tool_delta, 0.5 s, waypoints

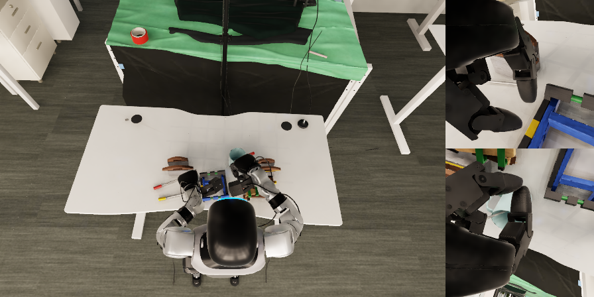R 91 1004 439, -6 100 -2, -71 -3 70, 0, tips 5 82 125, 4 88 122, -44 44 62. L -85 1085 433, 8 99 9, 18 8 -98, 21, tips 17 -68 129, 16 -92 131, -33 -36 59. Camera 1129, 2 87 50, 100 -2 0

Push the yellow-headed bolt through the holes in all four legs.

R512523506500482483500t500499500 L425511493496511495507t500500500i500500500
